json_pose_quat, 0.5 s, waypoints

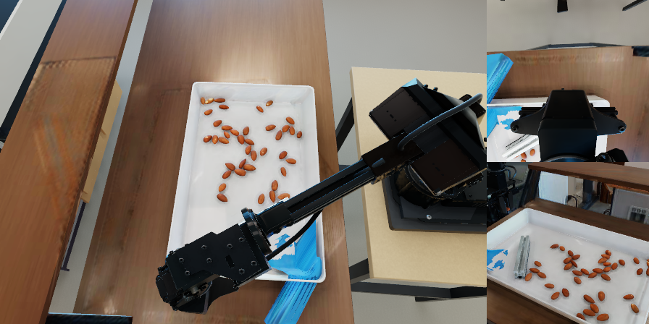R 379 203 71, 2 2 -100, 100 -4 2, 11. Camera 320 241 541, 2 -44 -90, -100 -4 0
{"arm": {"position": [0.379, 0.203, 0.071], "rotation": [0.001, 0.723, 0.691, 0.013], "gripper": 0.011}}

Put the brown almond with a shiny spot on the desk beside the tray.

{"arm": {"position": [0.376, 0.217, 0.034], "rotation": [0.000, 0.720, 0.694, 0.009], "gripper": 0.000}}
